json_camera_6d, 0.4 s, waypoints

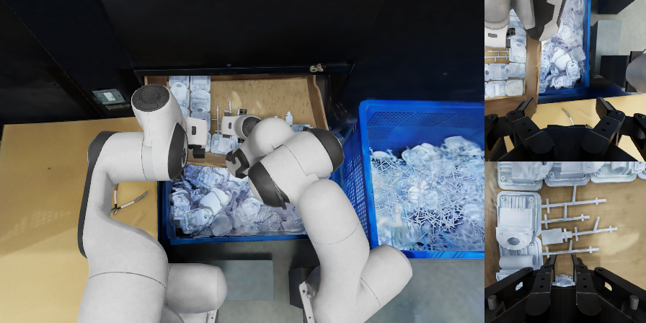R -9 -144 1365, -13 -13 98, 8 -99 -12, 20. L -163 -2 926, 2 35 93, 1 93 -36, 85. Camera 1622, -1 -35 -94
{"right": {"position": [-0.009, -0.144, 1.365], "rotation": [-0.989, -0.060, -0.139, 0.077, -0.990, -0.117], "gripper": 0.020}, "left": {"position": [-0.163, -0.002, 0.926], "rotation": [1.000, -0.012, -0.013, 0.006, 0.935, -0.355], "gripper": 0.085}}

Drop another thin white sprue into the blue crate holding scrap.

{"right": {"position": [-0.014, -0.154, 1.365], "rotation": [-0.986, -0.080, -0.148, 0.102, -0.985, -0.142], "gripper": 0.020}, "left": {"position": [-0.163, -0.002, 0.926], "rotation": [1.000, -0.012, -0.013, 0.006, 0.935, -0.355], "gripper": 0.085}}
